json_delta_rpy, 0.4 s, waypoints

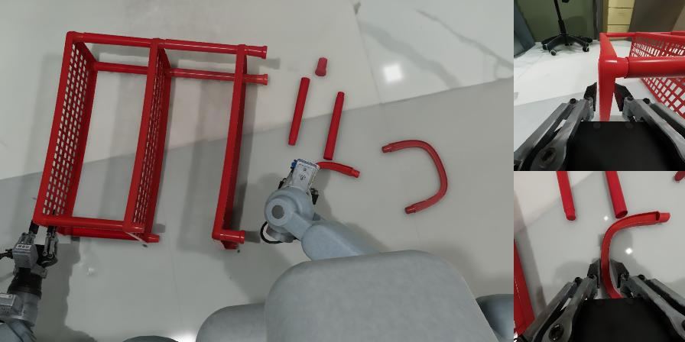R 379 -66 18, 36 -20 -91, -48 -88 0, 22. L 355 517 133, 95 -20 -24, -20 -98 1, 28. Camera 69 80 1432, 25 -3 -97, -11 -99 0

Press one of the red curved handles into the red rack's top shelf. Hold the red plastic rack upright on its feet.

{"right": {"position": {"x": -0.1, "y": -0.2, "z": 13.1}, "rotation": {"roll": -0.1, "pitch": 0.1, "yaw": 0.0}, "grip": 0.00}, "left": {"position": {"x": 0.0, "y": 0.2, "z": -0.2}, "grip": 0.00}}
